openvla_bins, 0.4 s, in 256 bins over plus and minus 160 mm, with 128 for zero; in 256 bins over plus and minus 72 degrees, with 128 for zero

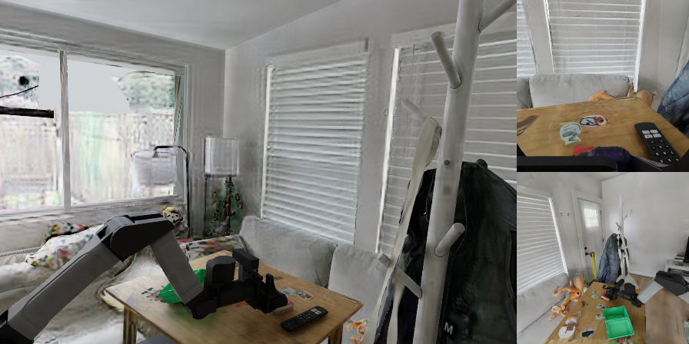R 47 352 964, 82 -1 57, 57 12 -82, 62. Camera 502, 5 -99 -12

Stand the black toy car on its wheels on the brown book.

128 128 128 128 128 128 197
